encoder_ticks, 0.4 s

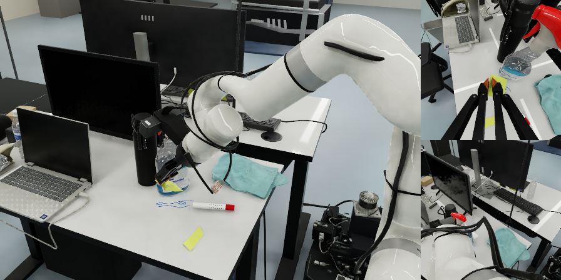R joints 0 -7 -52 -241 11 251, 659 -56 125, 64 -17 -75, -23 -97 3, 9. Camera 62 712 803, 43 -76 -49, -87 -49 0
2049,1971,1454,-697,2177,4900,9

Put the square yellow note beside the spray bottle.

2087,1894,1440,-1091,2146,5304,0
